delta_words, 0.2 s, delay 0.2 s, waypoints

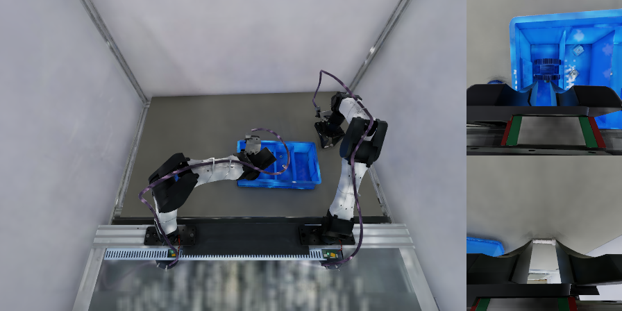R 424 836 518, 0 100 -1, 97 0 25, 50. L 33 796 391, 0 72 69, 100 5 -6, 25. Camera 855, -4 87 48, 100 4 0

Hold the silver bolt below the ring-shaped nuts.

R up 12 away 2 cw 16 close 42 L left 19 up 81 near 7 tipaway 1 tipright 2 open 42
